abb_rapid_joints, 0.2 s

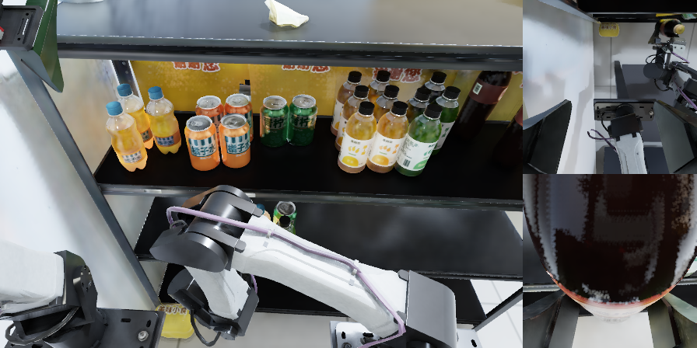R joints 72 171 64 65 74 38, 260 57 96, 98 -11 -19, -10 -99 4, 61. L joints 18 70 100 -93 8 16, 190 278 608, 46 0 -89, 1 -100 0, 87. Camera -139 -32 790, 71 4 -71, 6 -100 0
T_ROB_R: MoveAbsJ [71.6,170.6,63.7,65.0,73.8,38.5], vmax, fine, tool0;
T_ROB_R: g_MoveTo 61.3;
T_ROB_L: MoveAbsJ [18.0,70.5,99.9,-92.7,8.2,15.7], vmax, fine, tool0;
T_ROB_L: g_MoveTo 87.0;

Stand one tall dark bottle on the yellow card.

T_ROB_R: MoveAbsJ [71.7,169.5,63.5,64.4,73.7,39.0], vmax, fine, tool0;
T_ROB_R: g_MoveTo 19.9;
